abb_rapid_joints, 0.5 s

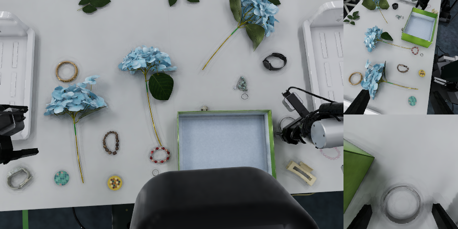R joints -12 -41 6 -85 -46 61 -116, 295 -362 21, 22 13 -97, 51 -86 0, 88. L joints -9 54 30 -106 101 99 151, 284 320 324, 14 -68 -72, -96 -27 7, 88. Camera 166 13 1055, 18 -1 -98, -6 -100 0
T_ROB_R: MoveAbsJ [-11.7,-40.6,6.4,-84.7,-45.9,60.9,-116.3], vmax, fine, tool0;
T_ROB_R: g_MoveTo 87.6;
T_ROB_L: MoveAbsJ [-9.2,54.5,30.5,-105.8,101.1,99.4,150.7], vmax, fine, tool0;
T_ROB_L: g_MoveTo 87.6;

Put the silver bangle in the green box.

T_ROB_R: MoveAbsJ [-12.5,-40.3,6.9,-82.9,-46.4,59.5,-117.3], vmax, fine, tool0;
